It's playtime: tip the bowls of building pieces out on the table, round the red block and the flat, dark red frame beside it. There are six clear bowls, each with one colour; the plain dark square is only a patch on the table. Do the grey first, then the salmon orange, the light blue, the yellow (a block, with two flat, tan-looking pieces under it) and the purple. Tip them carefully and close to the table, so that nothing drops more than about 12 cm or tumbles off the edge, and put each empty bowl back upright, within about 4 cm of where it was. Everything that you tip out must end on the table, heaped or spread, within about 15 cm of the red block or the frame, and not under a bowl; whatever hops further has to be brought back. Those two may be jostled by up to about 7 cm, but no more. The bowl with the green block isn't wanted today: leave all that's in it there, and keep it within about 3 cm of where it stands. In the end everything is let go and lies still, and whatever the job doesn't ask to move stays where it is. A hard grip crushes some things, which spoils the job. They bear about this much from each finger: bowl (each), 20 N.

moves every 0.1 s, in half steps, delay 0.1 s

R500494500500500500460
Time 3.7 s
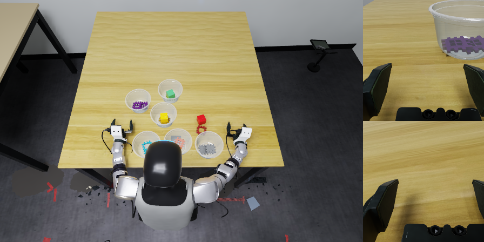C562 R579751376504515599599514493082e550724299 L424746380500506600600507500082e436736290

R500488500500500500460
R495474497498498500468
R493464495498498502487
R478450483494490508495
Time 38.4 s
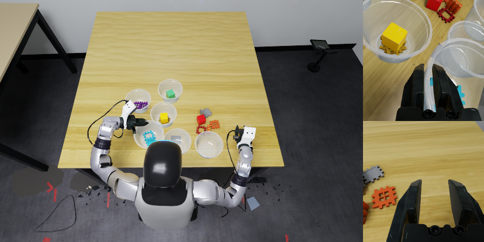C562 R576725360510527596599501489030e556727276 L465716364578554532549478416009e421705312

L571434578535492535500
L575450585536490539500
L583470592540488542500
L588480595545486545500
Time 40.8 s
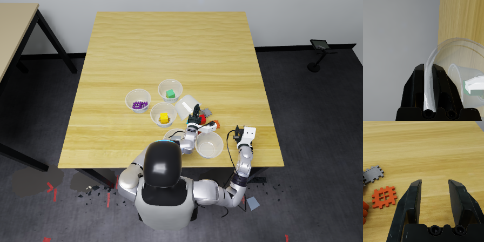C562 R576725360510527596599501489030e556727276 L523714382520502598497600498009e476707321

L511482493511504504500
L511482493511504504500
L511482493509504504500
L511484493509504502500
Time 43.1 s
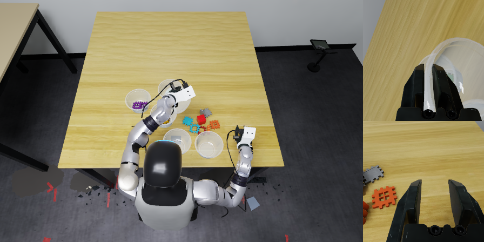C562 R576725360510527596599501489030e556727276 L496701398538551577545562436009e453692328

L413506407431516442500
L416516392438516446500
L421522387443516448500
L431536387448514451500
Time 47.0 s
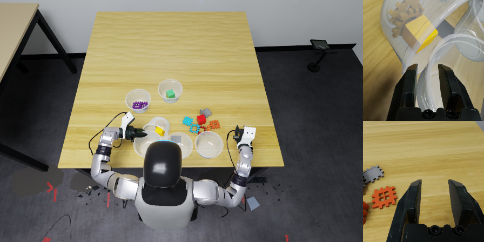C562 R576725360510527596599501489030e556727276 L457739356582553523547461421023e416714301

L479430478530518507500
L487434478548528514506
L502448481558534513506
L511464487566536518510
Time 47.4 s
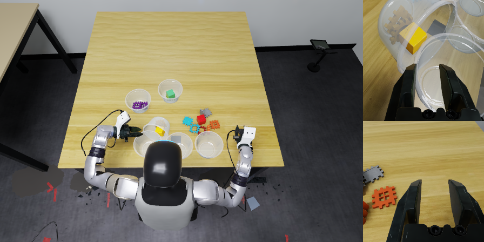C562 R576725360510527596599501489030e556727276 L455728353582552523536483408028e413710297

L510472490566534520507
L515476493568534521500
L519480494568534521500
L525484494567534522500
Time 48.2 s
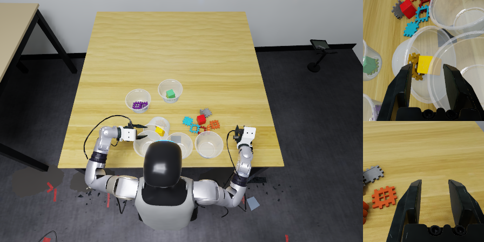C562 R576725360510527596599501489030e556727276 L464720350583548529492561421035e414714296

L548510503552528519500
L542512505538520514500
L530514505525514511500
L515516503512506506500
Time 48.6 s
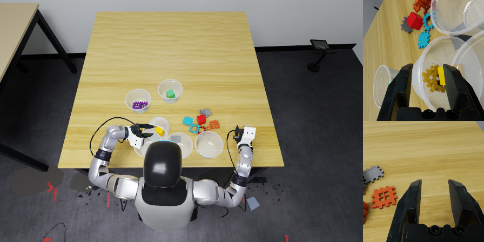C562 R576725360510527596599501489030e556727276 L472720350583548530476578443035e416715298

L506510501
L500510502
L500508500
L500508500
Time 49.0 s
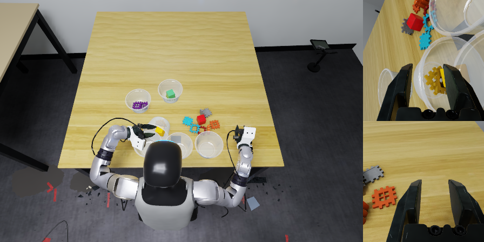C562 R576725360510527596599501489030e556727276 L472721350583547530474580445035e417716299

L500508500
L500506500
L500504500
hold
hold
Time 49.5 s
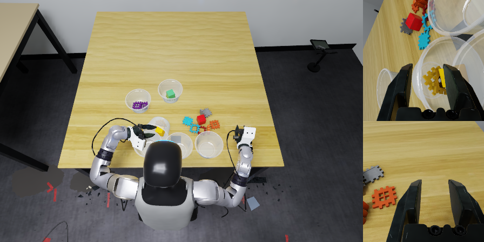C562 R576725360510527596599501489030e556727276 L472721350582548530474579444035e417716299

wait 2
L506506509
L511510514498502500500
L521518528498504500500
L528526534498506502500
L531532536499506504500
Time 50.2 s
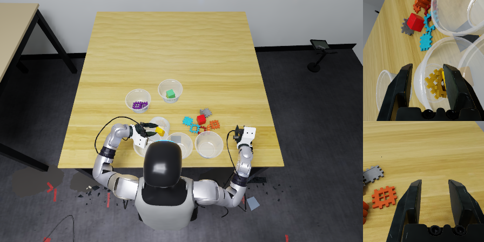C562 R576725360510527596599501489030e556727276 L476723355584547529475579444035e420717303

L528532534499506504500
L520522524498504502494
L514514517500502502494
L508506506500502502488
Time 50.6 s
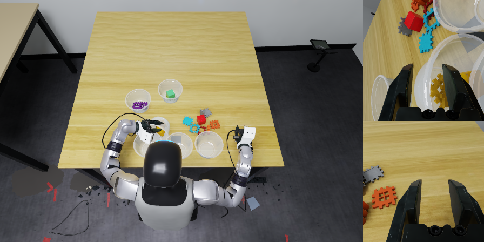C562 R576725360510527596599501489030e556727276 L480728359583549527472578444030e425718308

L505500503502502502488
L502496502502502500488
L504494501502502500489
L504494501502502500490
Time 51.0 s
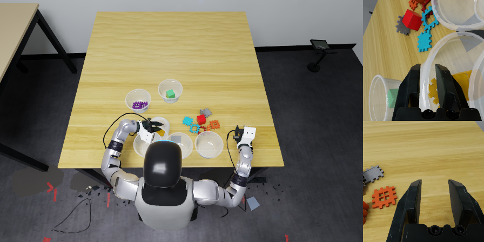C562 R576725360510527596599501489030e556727276 L480728360583549527472578444013e425718309

L504496499502502500494
hold
hold
hold
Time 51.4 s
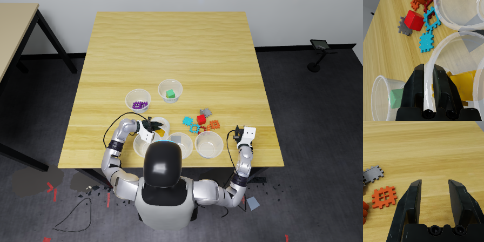C562 R576725360510527596599501489030e556727276 L481728360583548526472578445009e426718310

L504496509498500502500
L507492521
L513482548492492502500
L520476567486486503500
L522472579481472504500
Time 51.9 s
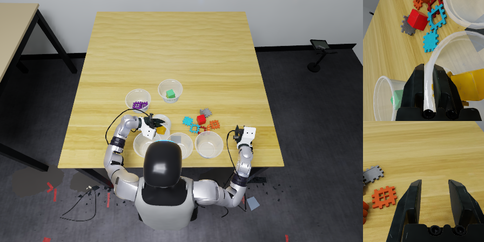C562 R576725360510527596599501489030e556727276 L483725365583550526472577443009e429716314

L517474582477462505500
L509478574479450505500
L502478569480442503500
L494482553484438502500
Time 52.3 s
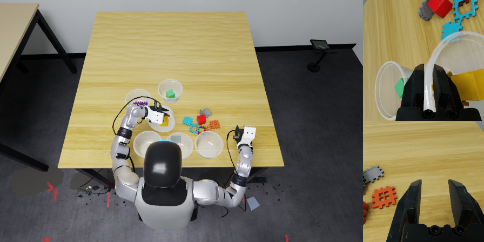C562 R576725360510527596599501489030e556727276 L487721379572557539487566426009e436710322

L491478543489438498500
L488482529494450499500
L490482521498464498500
L492484512502480500500
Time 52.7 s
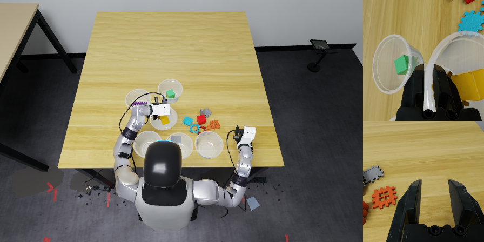C562 R576725360510527596599501489030e556727276 L486719384558561554510560421009e438710323

L495486507504490501500
L497486507506496501500
L499488506
L499488506
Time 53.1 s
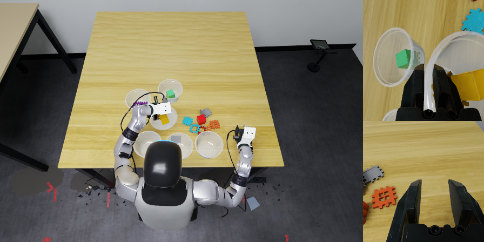C562 R576725360510527596599501489030e556727276 L485719385556561556513560421009e439710323

L499488506
L499490504
L500492502
L500494502
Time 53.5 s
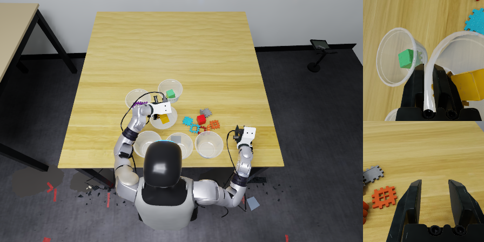C562 R576725360510527596599501489030e556727276 L485718385556560557513561422009e439710323

L498496502
hold
hold
hold
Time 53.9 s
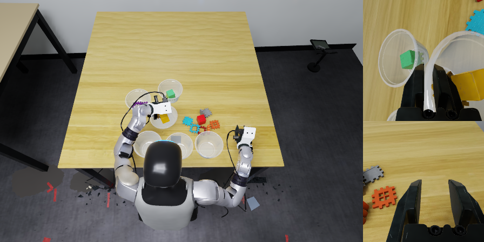C562 R576725360510527596599501489030e556727276 L485718385556560557513562423009e440710323

L509496504502494500500
L520490508504488499500
L548482514513474501500
L570478517521466503500
L590478518533462509500
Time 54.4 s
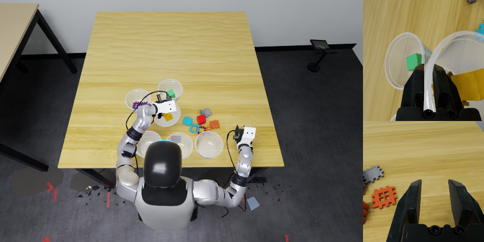C562 R576725360510527596599501489030e556727276 L492715387551556565521565427009e445710324

L593482522542460515500
L588492517546466520500
L574502512547472526500
L553506498546480530500
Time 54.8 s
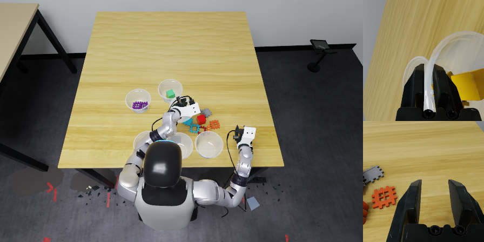C562 R576725360510527596599501489030e556727276 L512712389532538587528584453009e464710324

L543508484546488530500
L533508474544492531500
L534512468539496528500
L530508469539498528500
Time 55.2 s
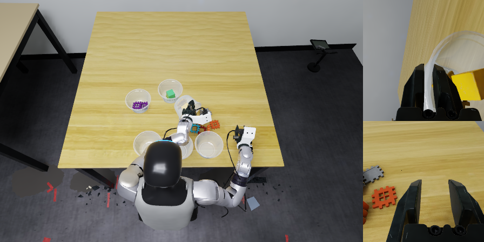C562 R576725360510527596599501489030e556727276 L519714386522520595516596476009e473712320

L528506469537498528500
L515492486534498525500
L504480499532500521500
L498474509522502517500
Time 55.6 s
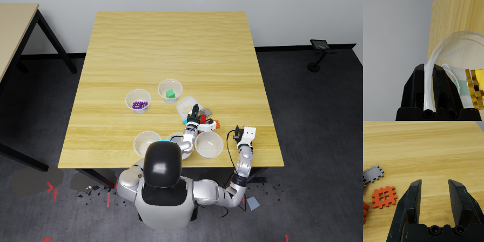C562 R576725360510527596599501489030e556727276 L522714383519506598504600493009e476714317

L498474509515504513500
L501482506508504508500
L502490502503504505500
L505494497
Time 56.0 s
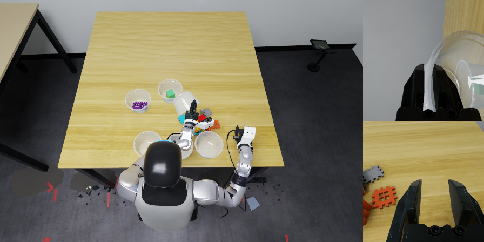C562 R576725360510527596599501489030e556727276 L519710386518500598498600501009e474713318

L509496494
L507500494
L509500494
L509500494
L507500494
L505500495
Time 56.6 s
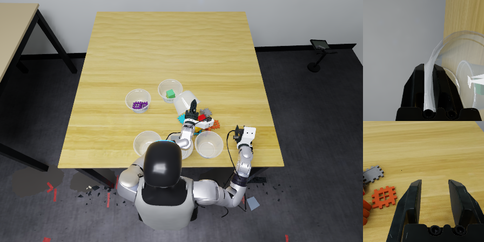C562 R576725360510527596599501489030e556727276 L520709386519499598498600501009e474713319

L505500497
hold
hold
hold
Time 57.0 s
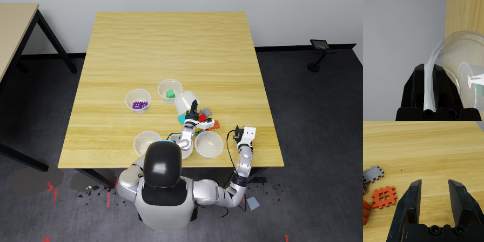C562 R576725360510527596599501489030e556727276 L520709386520499598497600502009e474712319

hold
L496492499494496493500
L490482500487494489500
L474468504470484476500
L464460506457478465500
L439478518446468453500
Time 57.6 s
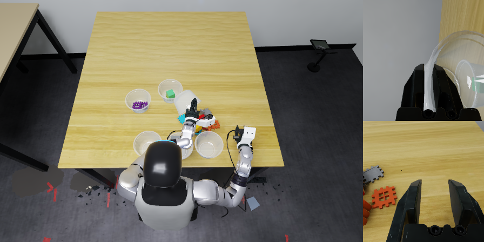C562 R576725360510527596599501489030e556727276 L518703386513509599508599490009e475708320

L428498527442466446500
L413520530441462442500
L402530529445458439500
L394540520450458436500
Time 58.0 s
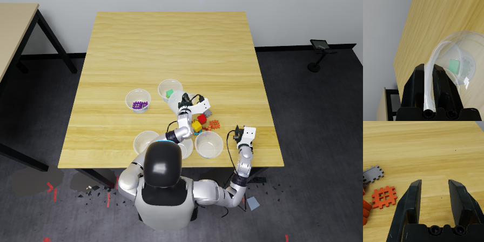C562 R576725360510527596599501489030e556727276 L504702391499538593544583467009e476701323

L394546514454458433500
L400550504462458431500
L409554496467458430500
L413558489475456428500
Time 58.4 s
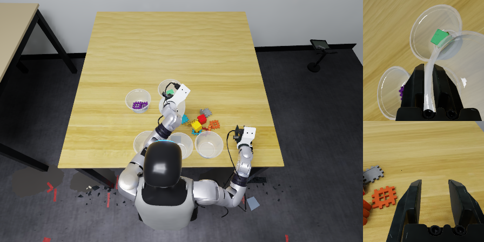C562 R576725360510527596599501489030e556727276 L485711393495561579580550467009e471702325

L419558486481456426500
L428562482487458425500
L434564480491460424500
L445570482494466421500
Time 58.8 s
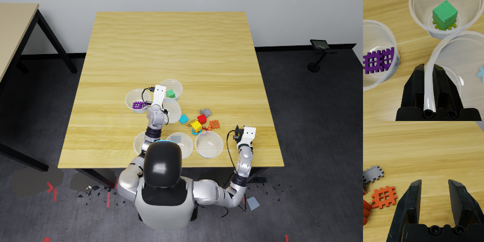C562 R576725360510527596599501489030e556727276 L472725389505570571599505488009e468710323

L452576486500472420500e503554469
L474568494506484435500e505542470
L481558498506490454500
L486536503507494478500
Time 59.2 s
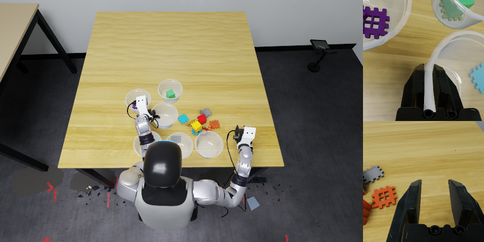C562 R576725360510527596599501489030e556727276 L464740386522567571594466504009e469718318

L501520506506500490500
L509506504505504497500
L509504502
L510502500
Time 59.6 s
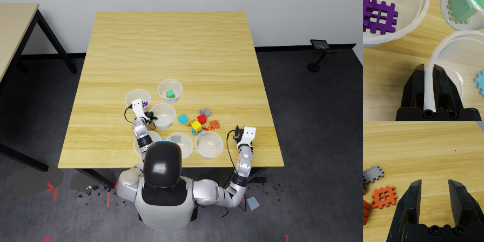C562 R576725360510527596599501489030e556727276 L463742387523564573592462504009e468720317

L510502498
L510502498
L508502498
L508502498
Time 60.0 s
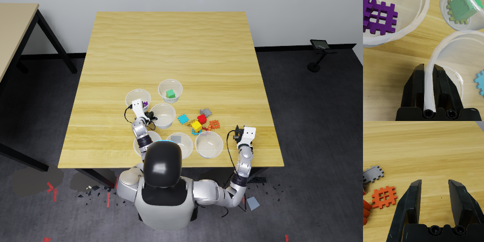C562 R576725360510527596599501489030e556727276 L463742387524563574592461503009e468720317

L508502498
L506502499
L504502499
L504502499
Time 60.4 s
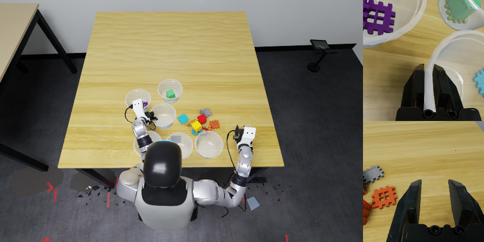C562 R576725360510527596599501489030e556727276 L464742387525563573592461502009e468721316

hold
hold
L502502500500500500521
L502502500500500500521
L497494503502500500513
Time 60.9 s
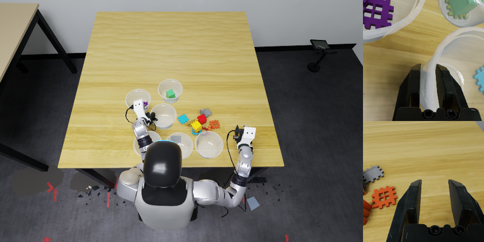C562 R576725360510527596599501489030e556727276 L465744386526565571592461503027e468721316

L492486508
L497488507
L501492504
L498496502
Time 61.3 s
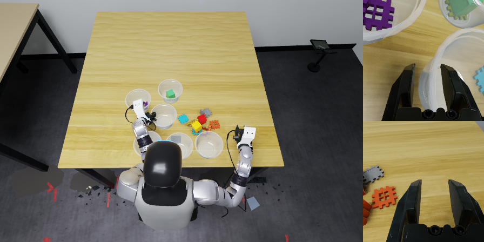C562 R576725360510527596599501489030e556727276 L464743387525564572592461503029e468721316

L497488497502500500507
L496478493502498500507
L488460484
L483450479501496504500
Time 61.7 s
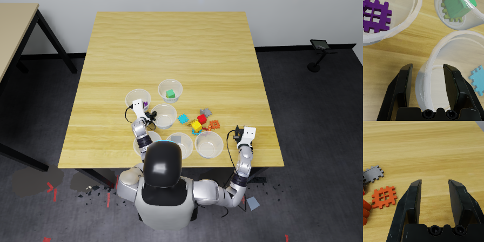C562 R576725360510527596599501489030e556727276 L464739386526563573591459502035e468720317

L464436479503488503500
L450426481505480503500
L411434498507470505500
L378450514506462507500
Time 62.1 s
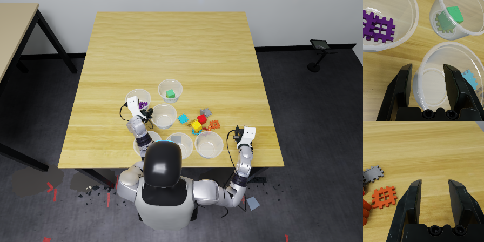C562 R576725360510527596599501489030e556727276 L457725384520559578591460507035e466716320

L368482541505464505500
L376502559507466503500e476448530
L402526566508472498500e478460521
L418542564508474500500
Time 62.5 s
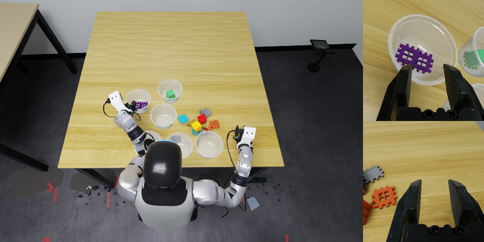C562 R576725360510527596599501489030e556727276 L435722393500555583589462525035e462709325

L448542549506482501500
L472530537506488501500
L488514521502494500500
L494502510
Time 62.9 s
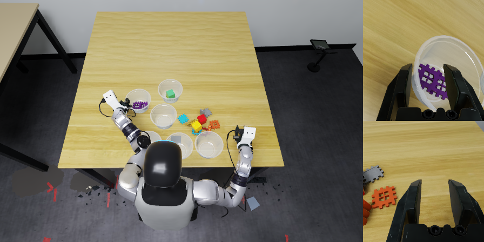C562 R576725360510527596599501489030e556727276 L427729399493553584586461532035e459707327

L499498504
hold
L498496502
L500496502
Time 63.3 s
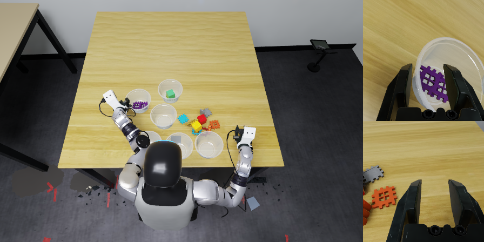C562 R576725360510527596599501489030e556727276 L427729400492553584586461532035e458706327

hold
hold
hold
hold
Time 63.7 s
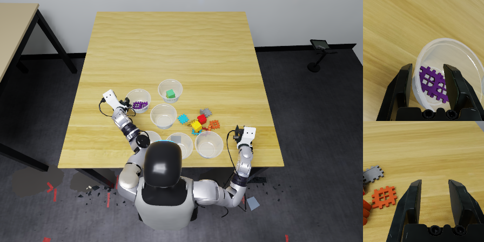C562 R576725360510527596599501489030e556727276 L427729400492553584586461533035e458706327

L499506506
L498512511
L497528521
L496542526
L498552527
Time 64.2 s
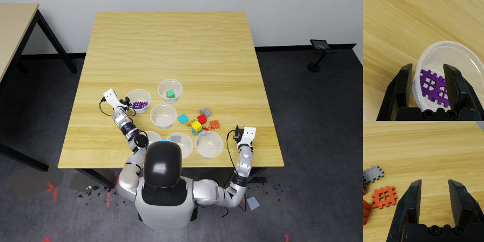C562 R576725360510527596599501489030e556727276 L426732403492553584587462532035e455706327

L504554526
L504544519502500498494
L507532515502500498494
L506520507499500496488
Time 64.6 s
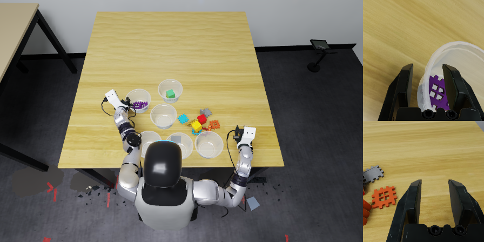C562 R576725360510527596599501489030e556727276 L426739407492552585587462532030e449706327

L502512502499500496488
L504508499499500496488
L502504498500500498488
L502506498500498498490
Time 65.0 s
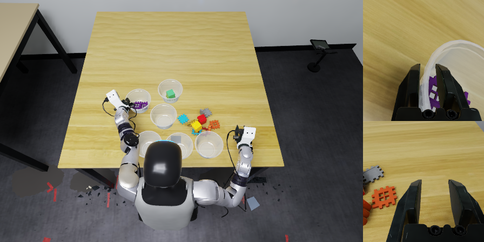C562 R576725360510527596599501489030e556727276 L426739407492552585587462532012e447705327

L499504496500498498494
L497504497
L497504497
L500504498
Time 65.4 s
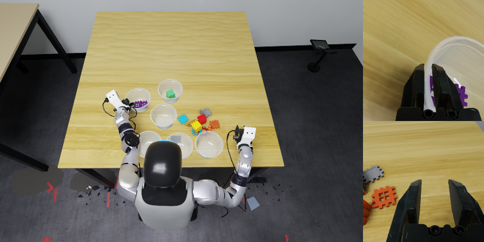C562 R576725360510527596599501489030e556727276 L426739407492552585586461532009e448706327

L500492498
L500482500
L498454500
L500428502
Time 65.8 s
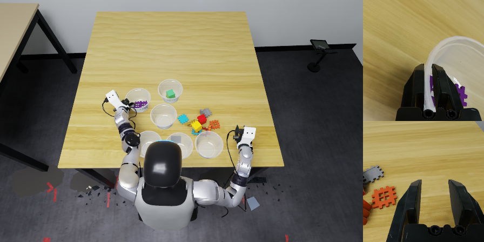C562 R576725360510527596599501489030e556727276 L427737407493553584586460533009e449705327

L496430501
L496448499
L500472500
L498482500
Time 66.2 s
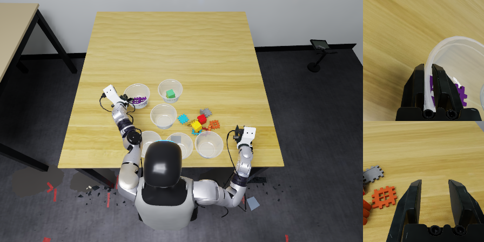C562 R576725360510527596599501489030e556727276 L426728407492553584586460533009e451701328

L498490502
L501490504
L501490504
L501488504
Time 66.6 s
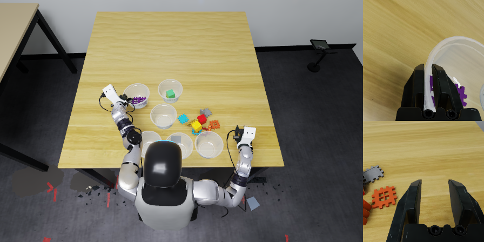C562 R576725360510527596599501489030e556727276 L426728407492553584586460533009e451701328

L500492502
L500494502
hold
hold
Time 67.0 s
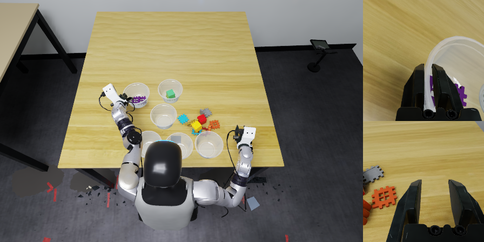C562 R576725360510527596599501489030e556727276 L426727407492553585586461532009e451700329

hold
hold
L506486499499506504500
L509470496500510508500
L525434492500520516500
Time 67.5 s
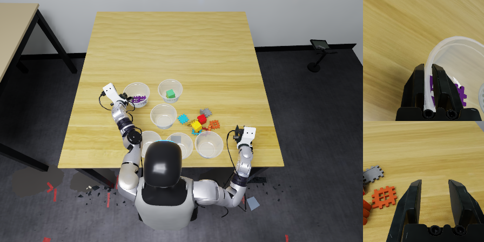C562 R576725360510527596599501489030e556727276 L427725407493552585588463530009e452699329

L535408490500528525500
L560400492500540537500
L579408494501548547500
L602426497506552552500
